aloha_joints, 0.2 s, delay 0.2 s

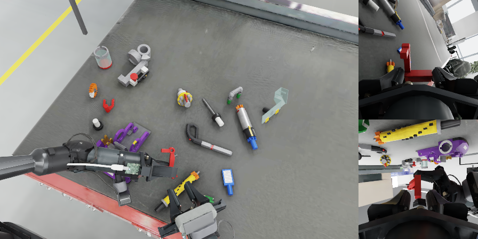R joints -5 75 -15 -64 -58 36, 278 -144 131, 69 69 -21, -69 72 6, 25. L joints -30 106 -58 64 -40 75, 322 -96 126, 29 -90 -31, -37 -40 84, 49. Camera 131 -195 760, 46 17 -87, 35 -94 0
[-0.525, 1.842, -1.011, 1.110, -0.703, 1.301, 0.58, -0.081, 1.303, -0.264, -1.114, -1.011, 0.624, 0.29]

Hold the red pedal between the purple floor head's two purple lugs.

[-0.488, 1.768, -0.974, 1.047, -0.651, 1.235, 0.09, -0.080, 1.298, -0.267, -1.121, -1.001, 0.628, 0.51]
